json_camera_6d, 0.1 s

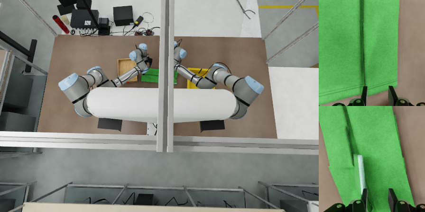R 116 -381 1720, -3 65 76, 34 -71 62, 33. L -169 -357 1713, -4 64 76, -9 76 -64, 34. Camera 1655, 0 -21 -98
{"right": {"position": [0.116, -0.381, 1.720], "rotation": [-0.940, -0.277, 0.198, 0.339, -0.707, 0.621], "gripper": 0.033}, "left": {"position": [-0.169, -0.357, 1.713], "rotation": [0.995, 0.092, -0.027, -0.088, 0.760, -0.644], "gripper": 0.034}}

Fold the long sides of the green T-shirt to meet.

{"right": {"position": [0.116, -0.381, 1.719], "rotation": [-0.940, -0.277, 0.198, 0.339, -0.707, 0.621], "gripper": 0.034}, "left": {"position": [-0.169, -0.357, 1.713], "rotation": [0.995, 0.092, -0.027, -0.088, 0.760, -0.644], "gripper": 0.034}}
